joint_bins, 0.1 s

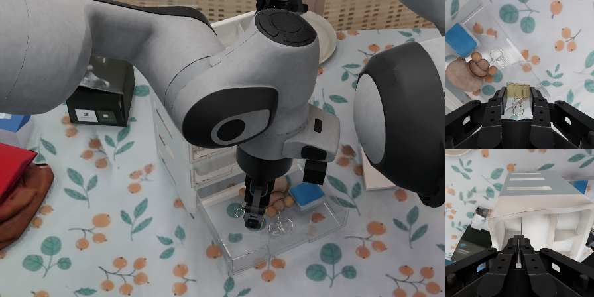R joints 8 30 -2 -81 22 104 23, 663 -83 251, -15 34 -93, -92 -38 0, 2. L joints 27 37 -66 -122 43 124 -7, 436 -65 109, -6 7 -100, -97 22 7, 30. Camera -121 2 965, 61 -2 -79, -4 -100 0

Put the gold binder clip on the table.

128 128 128 128 128 128 128 1 127 127 128 128 128 128 128 1
